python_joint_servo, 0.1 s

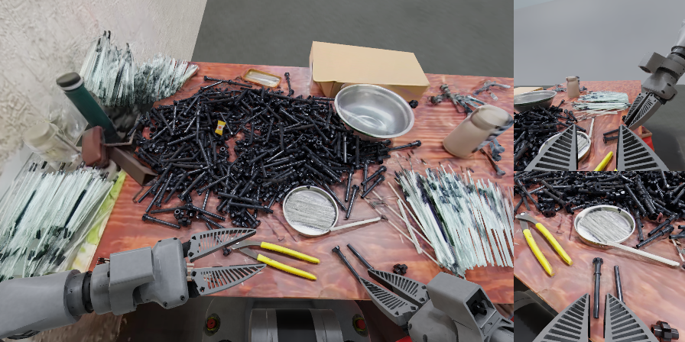R joints -89 -75 -21 -137 76 -39 -22, 460 -139 42, 58 38 -73, 55 -83 0, 18. L joints 32 72 97 -87 -66 -41 -45, 486 101 155, 28 -95 -15, -96 -27 -8, 51. Camera 355 89 589, 57 1 -82, 0 -100 -1
right.servo_j([-1.550, -1.305, -0.361, -2.385, 1.332, -0.677, -0.376])
right.gripper.move(0.018)
left.servo_j([0.552, 1.264, 1.701, -1.513, -1.151, -0.722, -0.793])
left.gripper.move(0.051)

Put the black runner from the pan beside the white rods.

right.servo_j([-1.798, -1.453, -0.055, -2.450, 1.462, -0.613, -0.374])
right.gripper.move(0.035)
left.gripper.move(0.052)
